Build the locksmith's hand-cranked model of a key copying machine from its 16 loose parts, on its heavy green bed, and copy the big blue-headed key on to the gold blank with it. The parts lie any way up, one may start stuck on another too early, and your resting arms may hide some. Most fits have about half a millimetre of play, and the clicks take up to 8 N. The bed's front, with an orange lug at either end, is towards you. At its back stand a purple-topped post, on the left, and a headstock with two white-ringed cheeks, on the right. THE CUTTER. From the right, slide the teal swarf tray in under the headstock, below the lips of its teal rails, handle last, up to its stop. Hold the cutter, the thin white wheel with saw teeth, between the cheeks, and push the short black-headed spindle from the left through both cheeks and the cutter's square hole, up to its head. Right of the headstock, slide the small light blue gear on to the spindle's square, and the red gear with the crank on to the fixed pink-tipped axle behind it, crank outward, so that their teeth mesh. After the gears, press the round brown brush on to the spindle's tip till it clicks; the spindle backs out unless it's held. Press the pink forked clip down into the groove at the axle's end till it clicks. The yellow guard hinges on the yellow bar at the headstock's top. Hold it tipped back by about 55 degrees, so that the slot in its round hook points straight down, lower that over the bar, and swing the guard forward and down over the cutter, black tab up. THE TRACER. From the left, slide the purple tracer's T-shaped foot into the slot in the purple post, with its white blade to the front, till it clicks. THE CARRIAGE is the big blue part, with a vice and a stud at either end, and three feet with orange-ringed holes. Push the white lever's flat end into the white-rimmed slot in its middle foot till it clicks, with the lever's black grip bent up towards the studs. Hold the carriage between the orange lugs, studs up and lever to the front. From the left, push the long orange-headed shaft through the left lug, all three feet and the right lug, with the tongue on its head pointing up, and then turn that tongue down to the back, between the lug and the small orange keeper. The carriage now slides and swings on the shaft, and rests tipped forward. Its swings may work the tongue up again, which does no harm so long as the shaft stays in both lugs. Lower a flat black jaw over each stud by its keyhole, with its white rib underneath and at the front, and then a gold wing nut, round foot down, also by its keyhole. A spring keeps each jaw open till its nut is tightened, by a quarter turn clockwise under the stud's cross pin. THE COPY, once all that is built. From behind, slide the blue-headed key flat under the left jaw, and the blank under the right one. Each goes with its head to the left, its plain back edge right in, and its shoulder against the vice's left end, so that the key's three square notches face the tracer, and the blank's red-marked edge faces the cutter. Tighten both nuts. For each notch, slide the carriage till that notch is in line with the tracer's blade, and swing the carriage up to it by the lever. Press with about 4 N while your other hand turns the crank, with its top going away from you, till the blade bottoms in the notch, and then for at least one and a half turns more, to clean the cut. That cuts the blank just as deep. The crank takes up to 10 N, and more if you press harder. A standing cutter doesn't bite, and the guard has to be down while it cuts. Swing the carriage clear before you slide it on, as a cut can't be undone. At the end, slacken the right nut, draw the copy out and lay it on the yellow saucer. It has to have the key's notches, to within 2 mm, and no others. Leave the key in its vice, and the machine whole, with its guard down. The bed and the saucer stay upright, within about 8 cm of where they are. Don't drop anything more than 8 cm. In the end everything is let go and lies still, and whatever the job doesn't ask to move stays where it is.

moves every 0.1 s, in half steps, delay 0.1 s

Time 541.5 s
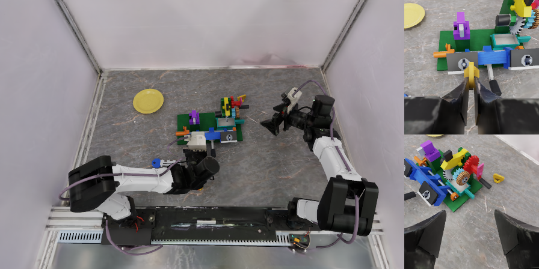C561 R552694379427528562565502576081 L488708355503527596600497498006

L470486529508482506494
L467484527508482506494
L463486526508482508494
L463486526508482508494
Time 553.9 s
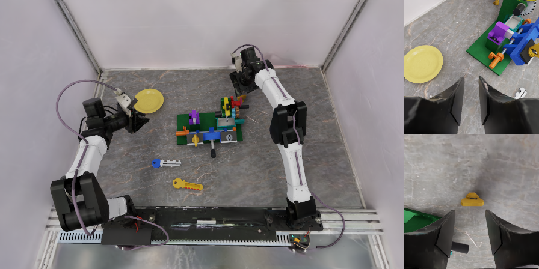C561 R535726430481587546593501536051 L438694379570532563567499426022

R500494500 L506490496503504497500
R499494502 L501494498
R500494500
R500494500
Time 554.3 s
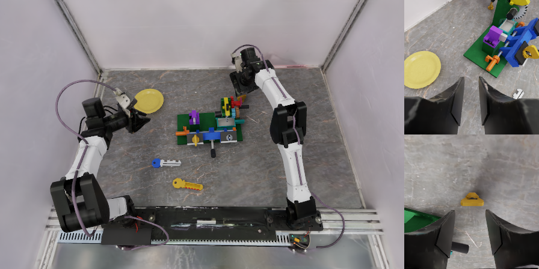C561 R535726430481587546593501536051 L439692379573530562564500424022

R500494500 L497504501
R499494502 L497504501
R500494500 L497504501
R500494500
R500496500 L497504501
R500496500
R500496500
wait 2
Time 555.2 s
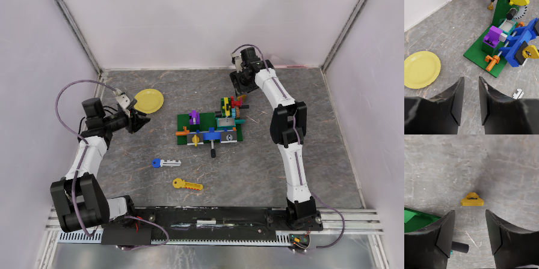C561 R535725430481587546593501536051 L439692379573529562564500424022

hold
hold
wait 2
R504518506500502500500
R507532509500504500500
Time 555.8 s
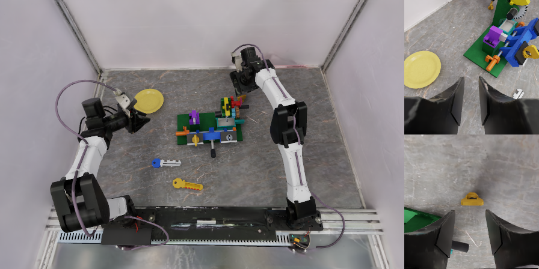C561 R535725430481586547593501536051 L439692379573530562565500424022

R508540512
R508542508500504500500
R506544507
R507546505
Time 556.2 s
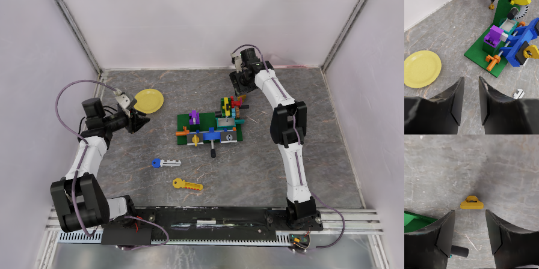C561 R535727431481586548593501536051 L439693379573530562565500424022

R507538505
R506530507
R507532505
R507534503
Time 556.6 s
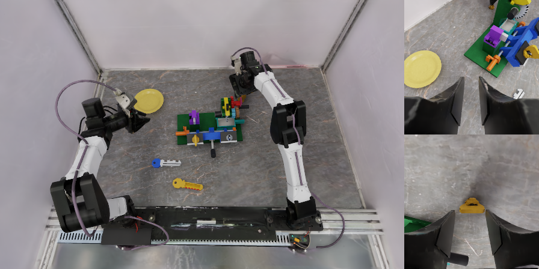C561 R535730431481585548593501536051 L439693379572530562565500424022

R507540503
R509540499494504499500
R508532501496504500500
R508530501496504500500
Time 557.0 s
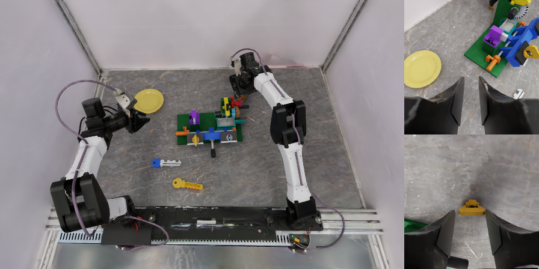C561 R535731432481585549593501536051 L439693379572530562565500424022

R508530501496504500500
R508530501496504500500
R509530499496504500500
R507530499494504499500
R507530499494504498500
R506530496494502498500
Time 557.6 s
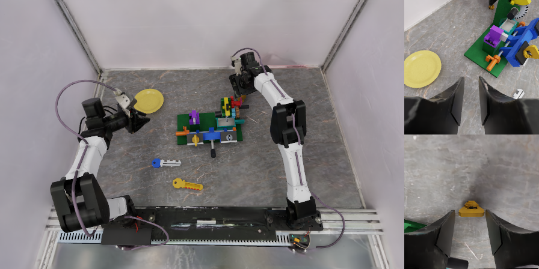C561 R535731432481585549594501535051 L439693379572530562565500424022

R506526496
R503516497
R503508499
R501504498
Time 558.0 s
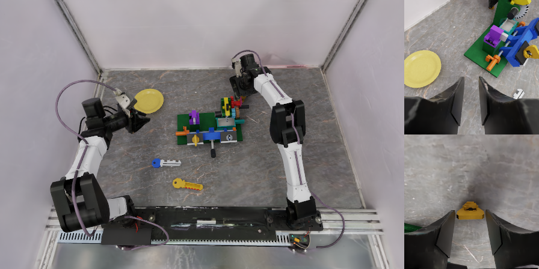C561 R535734432481586548594501534051 L439693379573530562565500424022

hold
R501502498500500500460
R498500499500500500460
R498500499500500500460
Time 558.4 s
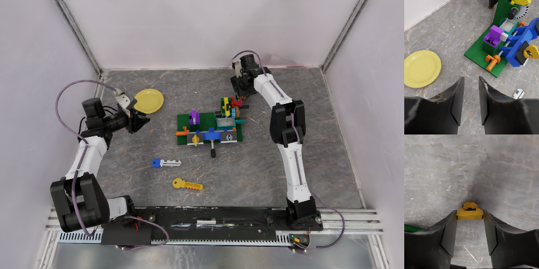C561 R536735432482586548594501534043 L439693379573530562565500424022

R499500497500500500460
R499500497500500500460
hold
hold
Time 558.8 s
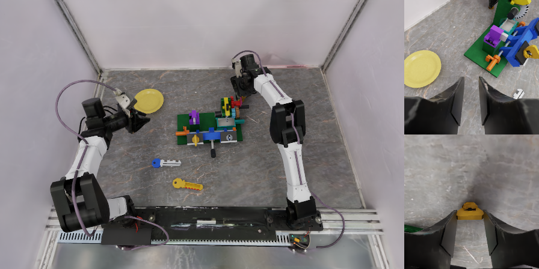C561 R535735432482586548594501534043 L439693379573530562565500424022

hold
hold
R497482492496498498490
R494464489
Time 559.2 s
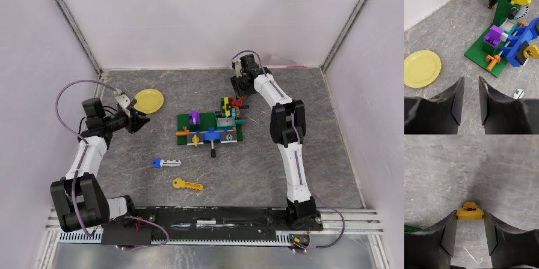C561 R535735432482586548594501534043 L439693379573530562565500424022

R513434490
R530406495
R565388501
R597386502502496501490
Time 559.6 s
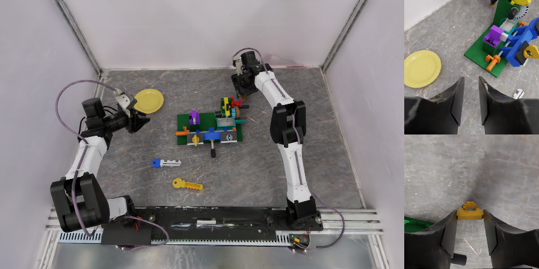C561 R537729432483586547594501534043 L439693379573530562565500424022

R599384481503484497490
R581372463506472496490
R519364439512456492490
R468352426518442493490
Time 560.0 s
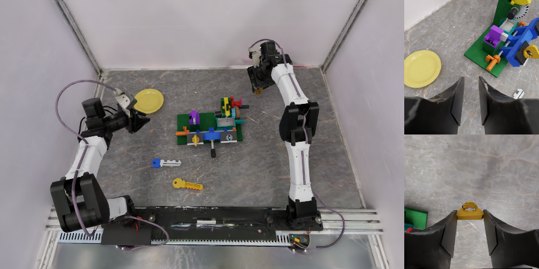C561 R554719431485587546594499534043 L439693379573530562565500424022

R453378441518450494490
R443388441519448495490
R444406437519448495490
R449420420517446492490
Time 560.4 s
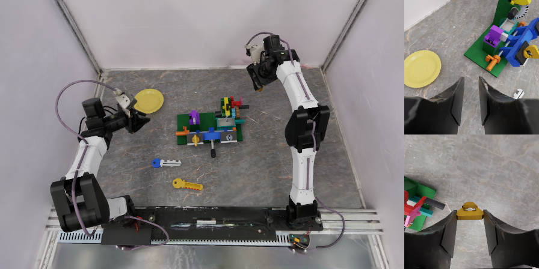C561 R550705422478586547585493552043 L439693379573530562565500424022

R449406422525444493490
R453402447528452496490
R456406449529452497490
R458418445529450497490
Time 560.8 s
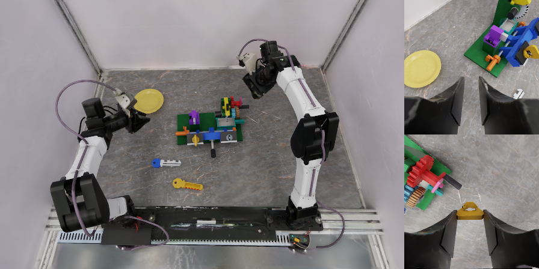C561 R546699409473586544573488568043 L439693379573530562565500424022

R464440446523456497490
R461436438525454498490
R459430437529452499490
R464438446526458500490
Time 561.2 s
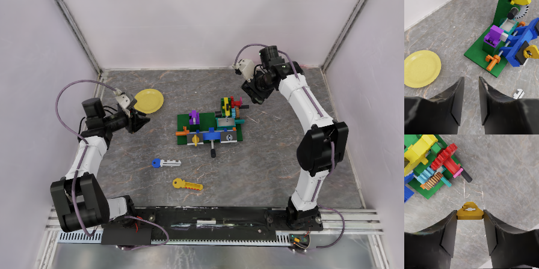C561 R543695400469584544559482578043 L439693379573530562565500424022

R466440438527454498490
R465444435529452499490
R470456444524458499490
R469458435526454500490
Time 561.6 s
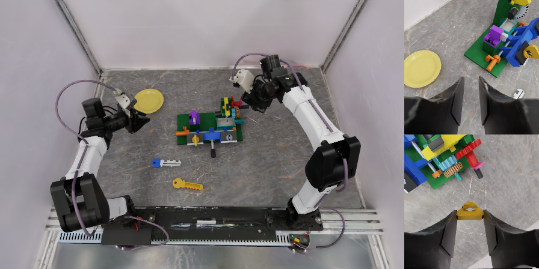C561 R541692389464583543545475586043 L439693379573530562565500424022

R467458434529452499490
R472466443524458499490
R471468435526454500490
R471470435530452502490
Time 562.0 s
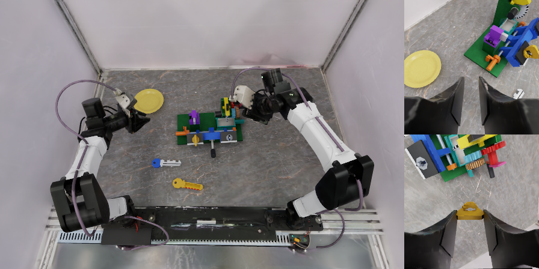C561 R539691378459581542529468590043 L439693379573530562565500424022

R474480443524458499490
R467484438526456500490
R461488442530454502490
R467496449523460501490
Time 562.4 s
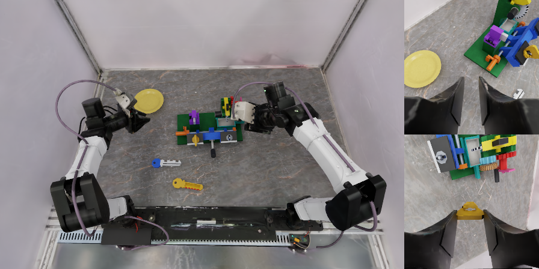C561 R538692368454579542513460591043 L439693379573530562565500424022

R448502465521468502490
R427502488519474506490
R411520495516478504490
R412526497513486505490
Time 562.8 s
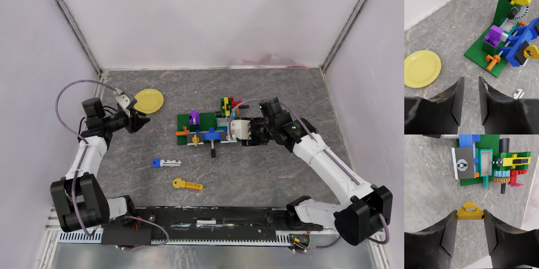C561 R532697361449577538499455589043 L439693379572530562565500424022

R418520509510496507490
R427514513509500508490
R444502515508504508490
R455500518508504508490
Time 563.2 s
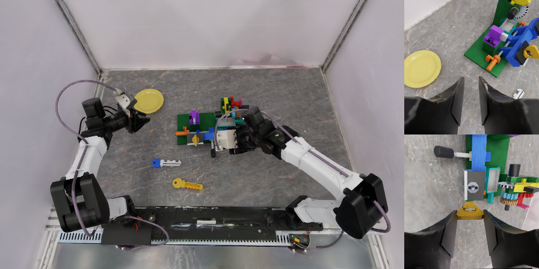C561 R522704359448577537493453588043 L439693379572530562565500424022

R464502519508502508490
R466506518506500507490
R470506513504500506490
R472500514504498506490
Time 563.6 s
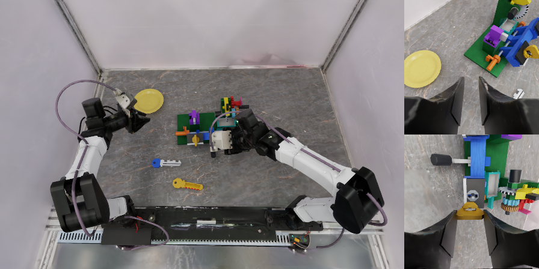C561 R519708360448576539495452588043 L439693379572530562565500424022

R477498514506498507490
R482498516504498506490
R485502515504498506490
R484500517504498506490
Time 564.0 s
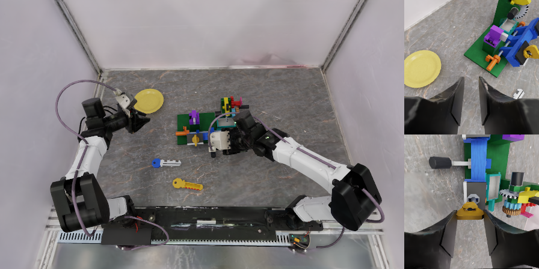C561 R518710361448576539495452587043 L439693379572530562565500424022

R484496513504498506490
R484490513504498506490
R486484512504498506490
R487484510502498505490
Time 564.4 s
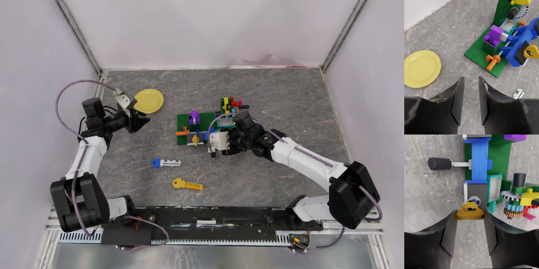C561 R517711362448576539496451587043 L439693379572530562565500424022

R487486510
R487486510
R487484510
R488482508504498506490
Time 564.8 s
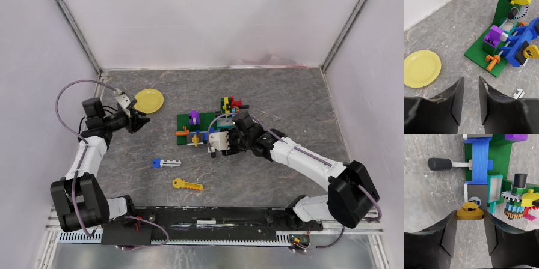C561 R517712362448576539495452588043 L439693379572530562565500424022

R490482509504498506490
R493486506
R495490502
R497492501
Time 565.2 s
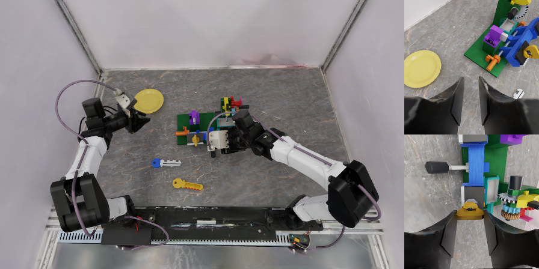C561 R516710363446575540496451587043 L439693379572530562565500424022

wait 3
R500500500
R501502498
hold
hold
R503504499
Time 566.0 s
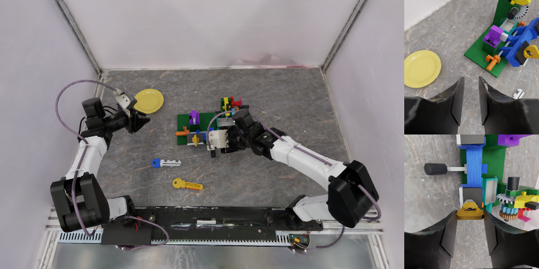C561 R515710363446574540496450587043 L439693379572530562565500424022

R503504499
R503504497
R503504497
R503504497
R503504497
R503504497
R503504497
R503504497
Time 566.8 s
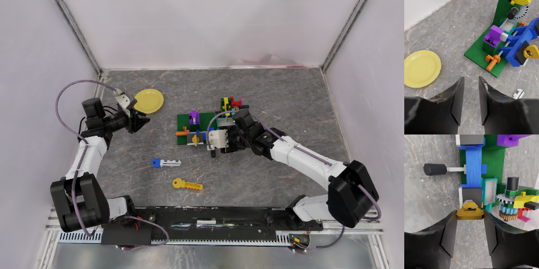C561 R515710363446574540496450587043 L439693379573530562565500424022

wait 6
R499502502
R498504504
R498506504
R498508504
R499510506
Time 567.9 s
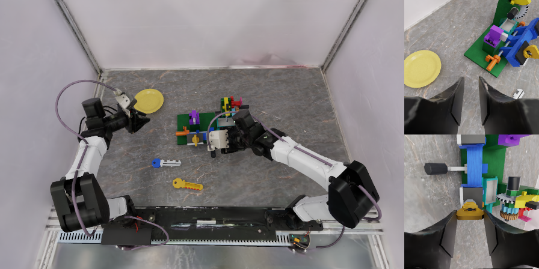C561 R516710363445574540496450587043 L439693379573530562565500424022

R499512506
R499514506
R498516506
R496520505
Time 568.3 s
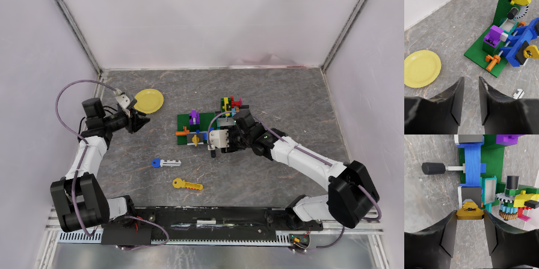C561 R516710364445573541497450586043 L439693379573530562565500424022

R495522507
R496520505
R497520503
R497518503
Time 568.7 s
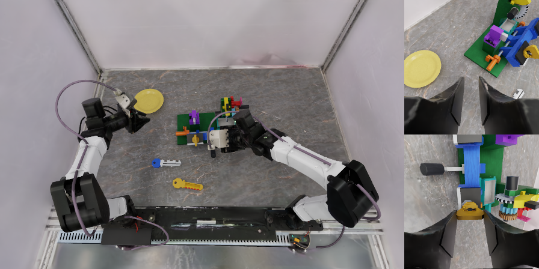C561 R516711364445572541498449586043 L439693379573530562565500424022

R497518501
R499518502
R499518502
R499518502
R498518499
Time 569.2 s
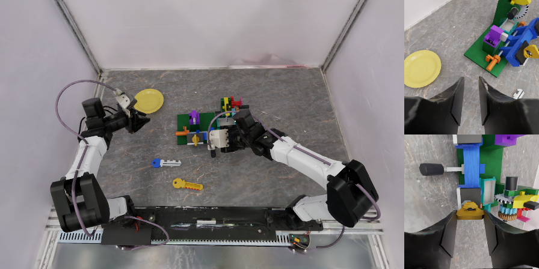C561 R515711365445572542497449586043 L439693379573530562565500424022

R498518499
R498518499
R498518499
R498518499
R498518499
R498512495
R498506488495498496490
R497498486495498496490
R498492484495498496490
R498492484495498496490
R499492487495500496490
R499488491
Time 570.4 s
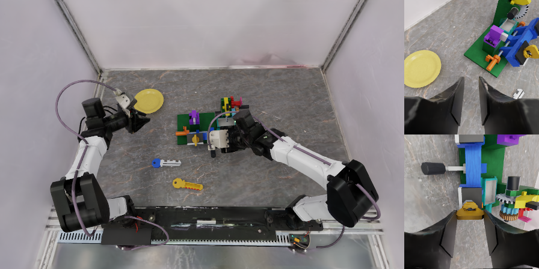C561 R516711364445573541497450586043 L439693379573530562565500424022

R497486492
R497486492
R497488492
R498488495
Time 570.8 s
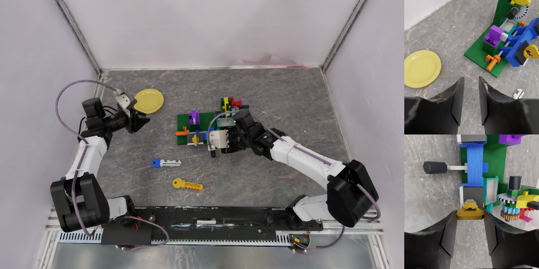C561 R516711363446574540496451587043 L439693379573530562565500424022

R499492497
R502494501
R502494501
R499496502
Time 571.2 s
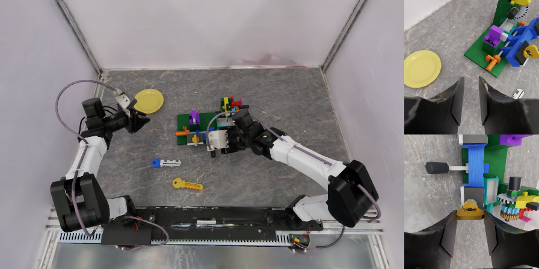C561 R516710363446575539495451587043 L439693379573530562565500424022

R499494502
R497494501
R497494501
R497496501
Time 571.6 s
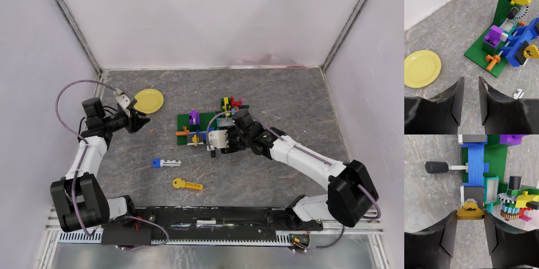C561 R516710363447575539496451587043 L439693379573530562565500424022

R499496502
R499496502
hold
R499496502
R498498504
R498502504503500503490
R499504506
R501506509
R502510505
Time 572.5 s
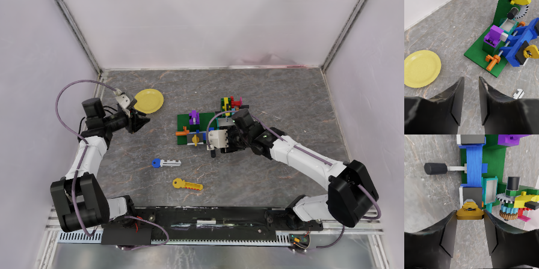C561 R515710363446574540496450587043 L439693379573530562565500424022

R501514503
R503518503
R504522502
R506524502
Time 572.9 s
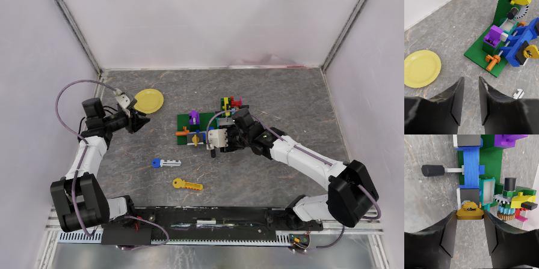C561 R515709364445573541497449586043 L439693379573530562565500424022

R506526502
R506530502
R505534504
R507536503
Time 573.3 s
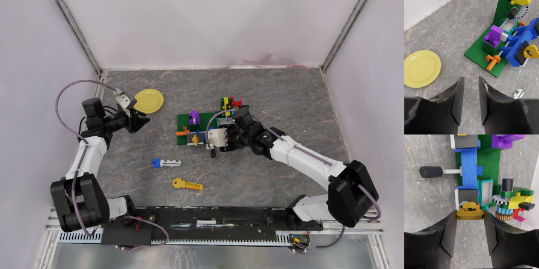C561 R514708365445572542497448585043 L439693379573530562565500424022

R508536501495500496490
R507538499493500495490
R507536499493498495490
R507536499493498495490
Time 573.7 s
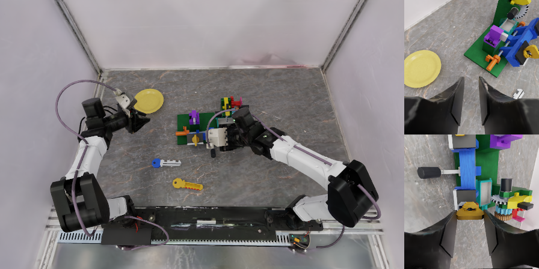C561 R514708365444571543498448585043 L439693379573530562565500424022

R507536499493498495490
R508532497495498496490
R505522498
R506522496
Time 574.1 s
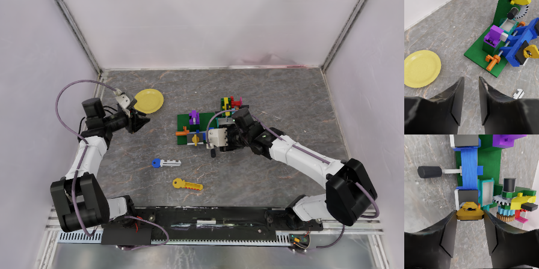C561 R514710365445572542498448586043 L439693379573530562565500424022

R506522496495498496490
R506522496495498496490
R506522496495498496490
R506522496495498496490
R506522496495500496490
R506522496495500496490
R506522496495500496490
R506522496496500494490
R505516489496498494490
R505510483494498493490
R504502480495498496490
R506494476495498496490
R507494479496498494490
R507494479496500494490
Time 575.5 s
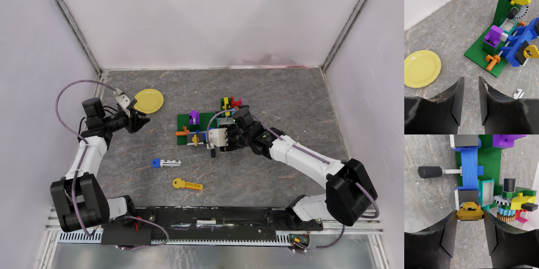C561 R514710365444572542498449586043 L439693379573530562565500424022

R508494482496500494490
R507494483496500494490
R506492485
R506490485
